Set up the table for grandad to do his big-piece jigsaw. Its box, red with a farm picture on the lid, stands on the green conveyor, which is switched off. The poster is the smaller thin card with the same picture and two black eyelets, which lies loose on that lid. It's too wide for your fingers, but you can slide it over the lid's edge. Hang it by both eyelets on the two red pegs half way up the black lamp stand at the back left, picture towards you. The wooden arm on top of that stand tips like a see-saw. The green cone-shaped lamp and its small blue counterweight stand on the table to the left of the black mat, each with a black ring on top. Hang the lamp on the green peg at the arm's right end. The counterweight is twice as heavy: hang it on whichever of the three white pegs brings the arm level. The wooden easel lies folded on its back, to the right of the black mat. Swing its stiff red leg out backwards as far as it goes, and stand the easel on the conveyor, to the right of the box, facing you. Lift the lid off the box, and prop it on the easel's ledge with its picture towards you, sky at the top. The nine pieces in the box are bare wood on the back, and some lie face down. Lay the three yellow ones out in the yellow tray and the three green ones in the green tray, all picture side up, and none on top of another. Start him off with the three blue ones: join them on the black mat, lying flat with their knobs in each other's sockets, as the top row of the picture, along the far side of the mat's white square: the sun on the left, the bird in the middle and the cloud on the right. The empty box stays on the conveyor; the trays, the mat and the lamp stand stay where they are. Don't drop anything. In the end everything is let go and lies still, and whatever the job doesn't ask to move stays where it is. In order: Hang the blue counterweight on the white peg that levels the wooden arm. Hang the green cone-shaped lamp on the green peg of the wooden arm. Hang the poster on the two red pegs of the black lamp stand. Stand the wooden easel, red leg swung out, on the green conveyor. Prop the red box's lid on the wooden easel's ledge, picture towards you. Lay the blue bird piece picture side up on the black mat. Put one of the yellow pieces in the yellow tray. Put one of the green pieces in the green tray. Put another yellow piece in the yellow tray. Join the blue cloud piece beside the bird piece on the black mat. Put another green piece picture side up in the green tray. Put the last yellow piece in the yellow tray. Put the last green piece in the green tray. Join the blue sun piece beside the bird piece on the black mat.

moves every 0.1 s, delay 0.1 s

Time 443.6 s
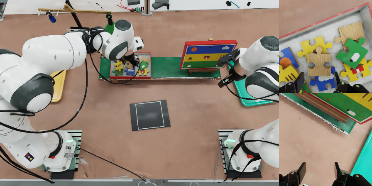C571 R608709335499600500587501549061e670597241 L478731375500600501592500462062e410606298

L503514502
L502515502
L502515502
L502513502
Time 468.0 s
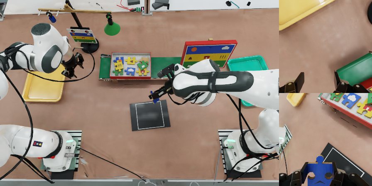C571 R510711320435575494559556559051e625591272 L409709353499600501550500587062e379588251

R501503497509487496490
R501504496513482495490
R500505495514480495490
R500506495514479495490
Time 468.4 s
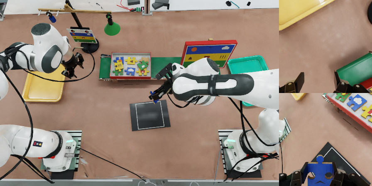C571 R510711320439579492551547573051e625591272 L409709353499600501550500587062e379588251

R499507494515477494490
R499507495516477494490
R498507496516477494490
R497508496516477494490
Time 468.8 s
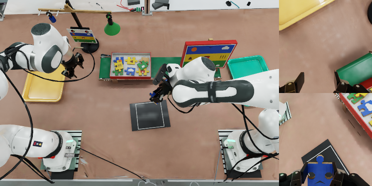C571 R510711318444583491537534586051e625591272 L409709353499600501550500587062e379588251

R497509497516476494490
R497509497516476494490
R496510498516476493490
R496510499516476493490
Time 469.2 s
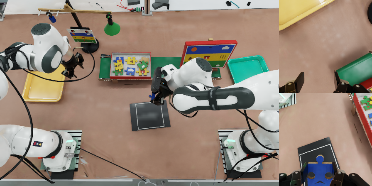C571 R510712316452587492514517598051e625591272 L409709353499600501550500587062e379588251

R495510499515475493490
R494510500514475493490
R493510501514475493490
R491511502514474493490
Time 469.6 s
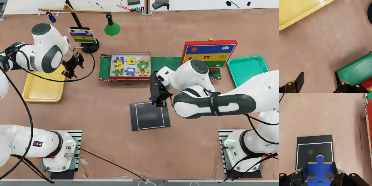C571 R511713314458590492490504599051e625591272 L409709353499600501550500587062e379588251

R491512503513474493490
R491512502512474493490
R490512503512473492490
R490512502511473492490
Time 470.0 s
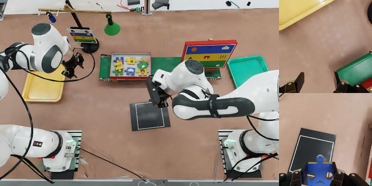C571 R511713313463593491468496595051e623591272 L409709353499600501550500587062e379588251

R490512502510473492490
R490512502510473492490
R490512503509472492490
R490512503509472492490
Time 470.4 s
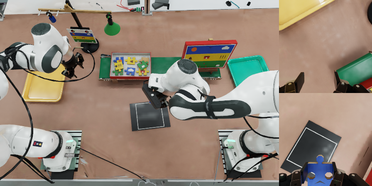C571 R511715311472595490441491580051e620592270 L409709353499600501550500587062e379588251

R490512503509472492490
R490513503509472492490
R490513502508472492490
R490513501508472492490
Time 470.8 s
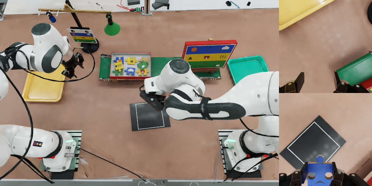C571 R510715311479597489423490563051e617592269 L409709353499600501550500587062e379588251

R490513501508472492490
R490513501508472491490
R490513501508472491490
R490513501508472492490e472510495
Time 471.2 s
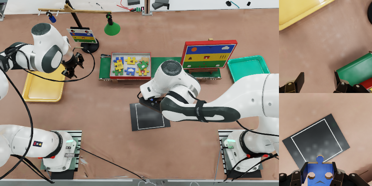C571 R510716310488599491407492536051e613593268 L409709353499600501550500587062e380588251

R490513501507472492490e473510496
R490518500507472492490
R491522500506472492490
R491536500506477493490
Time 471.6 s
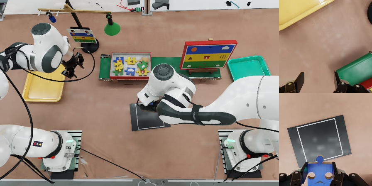C571 R510717309495600495401495512051e610594267 L409709353499600501550500587062e380588251

R491548500505482493490
R491558501504486494490
R489550503504491496490
R487552503502494498490
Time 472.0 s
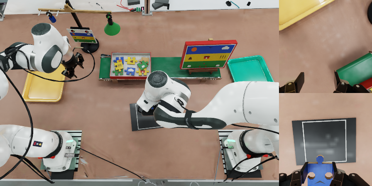C571 R511728309502600499400502494051e603597266 L409709353499600501550500587062e380588251

R486554501501497500490
R486556500
R488550500
R489548500
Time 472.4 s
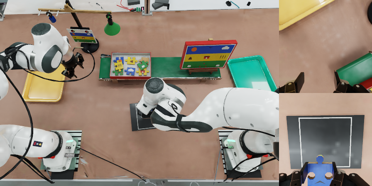C571 R511739309502600500400502492051e595602265 L409709353499600501550500587062e380588251

R489544500
R489540500e472522505
R489536500e474521506
R490533500
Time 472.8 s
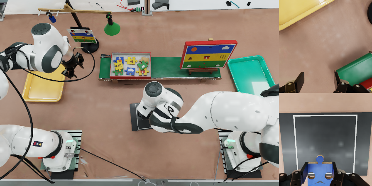C571 R510747309502600500400502492051e590605265 L409709353499600501550500587062e380588251

R491529500
R491527500
R491526499
R491527498
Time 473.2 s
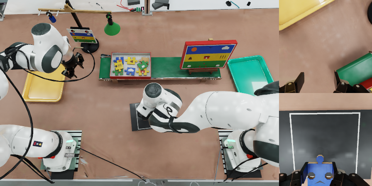C571 R510751310502600500400502492051e588607267 L409709353499600501550500587062e380588251

R491527498
R491526498
R491523499
R492520499
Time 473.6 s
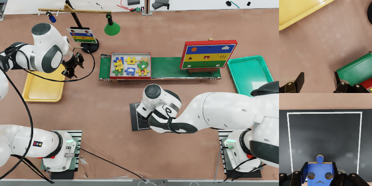C571 R510754309503600500400503492051e586608267 L409709353499600501550500587062e379588251

R492518499
R492517498
R492517498
R493517499
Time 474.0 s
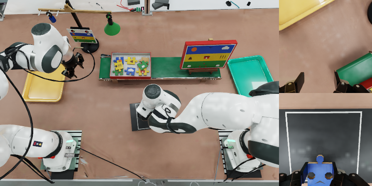C571 R509755309502600500400502492051e585610267 L409709353499600501550500587062e379588251

R496514500500499499514
R498508501500500499510
R499502501500500500510
R500497500
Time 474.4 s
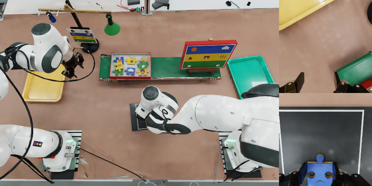C571 R508759309503600500400503491062e582612267 L409709353500600501550500587062e379588251

R501495499
R502495498
R502495498
R502495498
R503495498
R503496498
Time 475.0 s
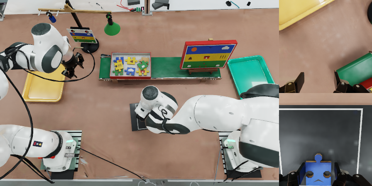C571 R507759310502600500400502491061e582612267 L409709353500600501550500587062e379588251

R504497498
R505499498
R505500498
R505500498
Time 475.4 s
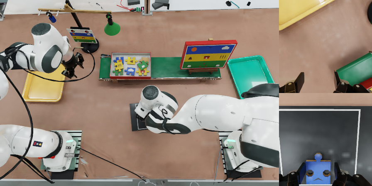C571 R507758309502600500400501491061e582612267 L409709353500600501550500587062e379588251

R503500499
hold
hold
hold
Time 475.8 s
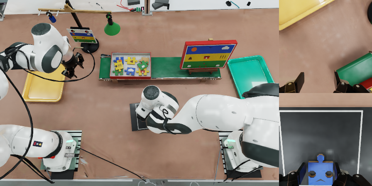C571 R508758309502600499400502491061e583611267 L409709353500600501550500587062e379588251

hold
R500485500 L503500501500506500500
R500470500 L505500502500511500500
R500456500 L507500503500515500500
R502459500 L505500503500513500500
R504456500 L504500504500514501500
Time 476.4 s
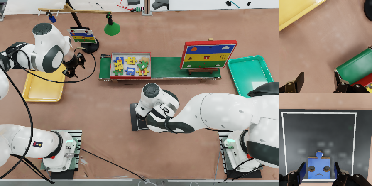C571 R507749309500600498400500490061e587608267 L411708353500600501558499581062e379588252

R506457499 L504500505500516501500
R506455500502501498500 L504500505500518501500
R505464500502502498500 L502501505500515501500
R507462501502504498500 L502501505500515501500
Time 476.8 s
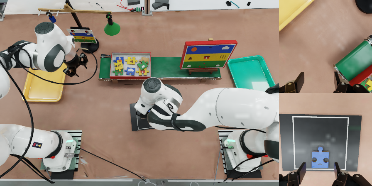C571 R507738309500600498401500489061e594603266 L413708354501600501567499574062e379588253

R510460502502506498500 L502501505500516502500
R512456504503507497500 L503500505500518502500
R510464503502506498500 L501500505500515502500
R520468505502512498500e532485506 L502500506501518502500
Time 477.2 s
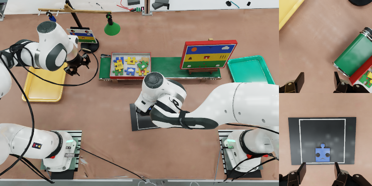C571 R509725309501600497400501493061e603598267 L415709355502600500578499563062e379588255

R530474507502519498500 L503500507501522502500
R528483508503517498500 L501500506501519503500
R533486508502520499500 L502500507501521503500
R537487509502523499500 L503501508501524503500
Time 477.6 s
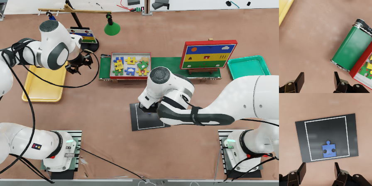C571 R516719311501600497400501509061e612594269 L418709356502600500587498548062e379588257

R542488511502526499500 L504500509501528503500
R545487512502528499500 L505500509501529503500
R546486512502529499500 L505500510501530504500
R546485512501529499500 L505501510501530504500
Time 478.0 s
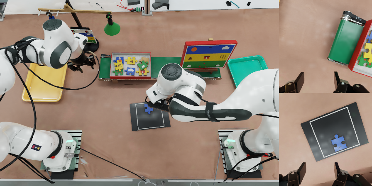C571 R528717314502600498406502534061e622591271 L421708358503600500597497524062e380588260

R546484512501529500500 L505501510501530504500
R546485512502529500500 L504501510501530503500
R546486512502530500500 L504500510502530503500
R545486512502530500500 L504500510502530503500
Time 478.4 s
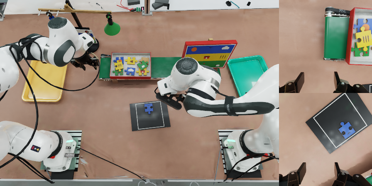C571 R541714317501600497419503559061e635590273 L425709359504600500600496496062e381588263

R545487512502530500500 L504499510502530504500
R545488513502529500500 L505499510502530504500
R545489513503529500500 L505500510502530504500
R544489512503529500500 L505500510501530503500
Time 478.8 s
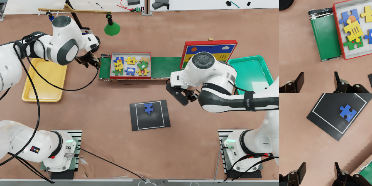C571 R552712319501600496437504577061e647590273 L428709361504600500596497472062e381588265

R544490512503530499500 L505500510501530503500
R544490512503530499500 L505500511501530503500
R545491514503530499500 L505500511502530504500
R545492514503530499500 L505500511502530504500
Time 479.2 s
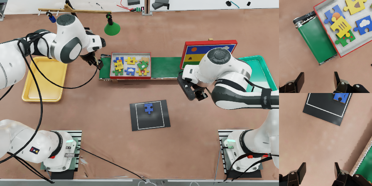C571 R567711322500600495464505593061e659592269 L432709363504600499582496443062e383589268

R546493515503530499500 L505500510502530504500
R546493515503530499500 L505500510502530503500
R546493515504530499500 L505499511502531503500
R546493514504530499500 L505499511502531503500
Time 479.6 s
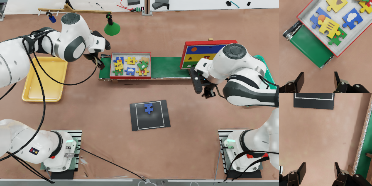C571 R580711326499600495492505600061e668594263 L436709365504600499563497423062e384589271

R546493514504530499500 L505499511502530504500
R546493514504530499500 L505499511502530504500
R546493515503530498500 L505500511502530504500
R546493515503530498500e520513472 L506500511502530503500
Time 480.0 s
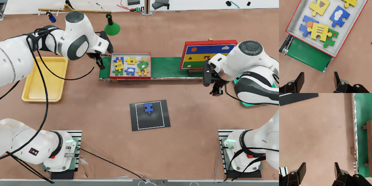C571 R593711329498600495520505598061e674597255 L440709367504600499539498408062e386590273

R547493515503531498500e518513473 L505500511502530503500
R547494515503531498500 L505499511502530503500
R534494512503523499500 L505499511502530503500
R521494509503514499500 L506499511502530504500
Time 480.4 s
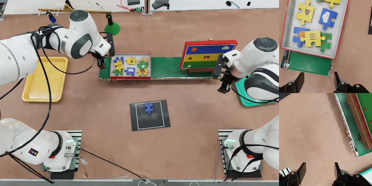C571 R604710332498600496543505590061e677599249 L443709369504600499515498401062e387590275

R510495507503508498500 L506499511502530504500
R506495506503505498500 L506499511502530504500
R505496507503504497500 L506499511502530503500
R505495508503504497500 L506500511502530503500
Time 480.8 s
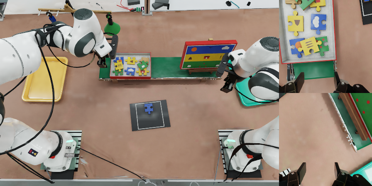C571 R607710332497600497549504587061e678600246 L448709371504600498484499401062e389591278

R503495506502503498500 L506500511502530503500
R502495505 L506499511502530503500
R501495503 L507499511502531503500
R500496503 L507499510502531504500
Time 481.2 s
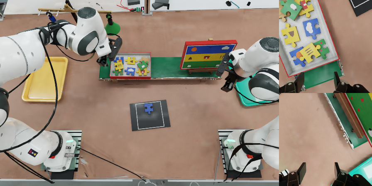C571 R608710333498600499551502586061e678600245 L451709373504600498457500410062e391592281

R499497502 L508499510502530504500
R499499501e504501505 L508499510502530503500
Re504501505 L508499510502530503500
L508499511502530503500
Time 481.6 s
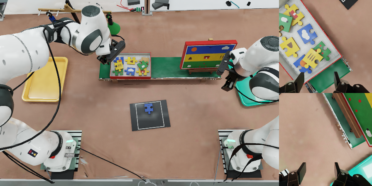C571 R608709334499600499551501586061e679601246 L455709374504600498433501426062e393593283

L508499510502530503500
L508499511502530503500
L507499511502530503500
L507499511502530503500
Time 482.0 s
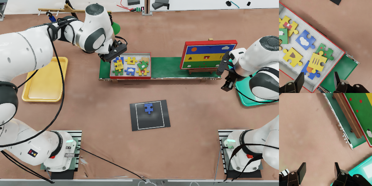C571 R608709334499600498551502586061e680601247 L459709376503600497415501447062e394594285

L507509511503530503500
L506519511503529503500
L503527509502521503500
L501530510503513502500
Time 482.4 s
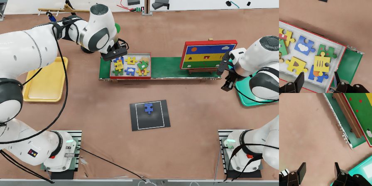C571 R608709334499600498551502586061e680601246 L462713376502600496404501471062e397596289

L499527510503508502500
L498522510504505502500
Re505502503 L498516508504504501500
Re505503503 L498512507504504501500
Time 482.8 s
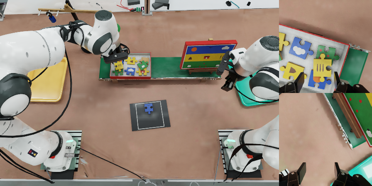C571 R608709334499600499551502586061e680601247 L463720377501600496403500474062e399598292

L497509506504504501500
L496509506504504501500
L496509505504504501500
L496510505504504501500
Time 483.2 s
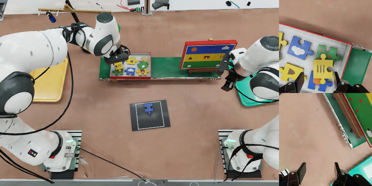C571 R608709334498600498551502586061e681601247 L463724378501600496403500474062e400599294

L496508504503504501500
L496505504503504501500
L496502504504504501500
L496500505504504501500
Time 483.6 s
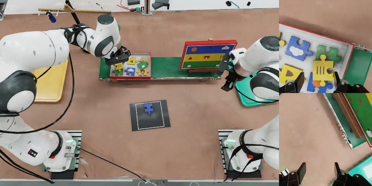C571 R608709334499600499551502586061e681601247 L463726378501600495403500474062e400600295

L496499505504504501500
L496499504504504501500
L496499503503503500500
L496499501
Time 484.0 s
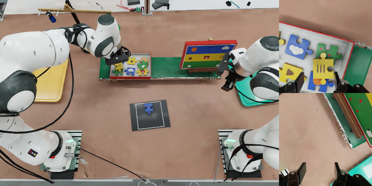C571 R608709334499600499551502586061e681602247 L463726379500600498403500477062e400600295

L496499500
L496498499
L498497498
L499497498
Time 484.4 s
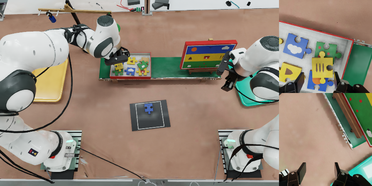C571 R608709334499600499551502586061e681602247 L462727379500600499402500478062e400600295

L499496498
L499497498
L499498499
hold
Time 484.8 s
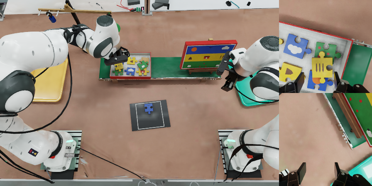C571 R608709334499600499551502586061e681602247 L462726379500600499402500478062e400600295

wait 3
L500508499
L500515499
L500521499
L501523501
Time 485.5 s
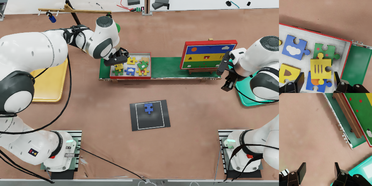C571 R608709334499600499551502586061e681602247 L461727378500600499402500478062e400599295

L502523503
L503519505
L504517506
L504516506
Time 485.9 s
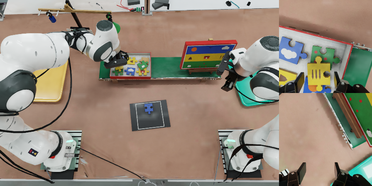C571 R608709334499600499551502586061e681602247 L461731377501600499402500478062e400600296

L503516506
L503517506
L503517506
L503515506
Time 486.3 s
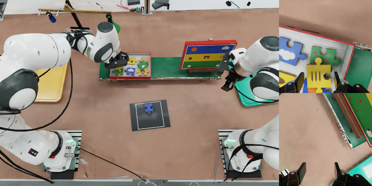C571 R608709334499600499551502586061e681602247 L461734377501600499402500478062e401601297

L503512506
L503509506
L503508506
L503507506
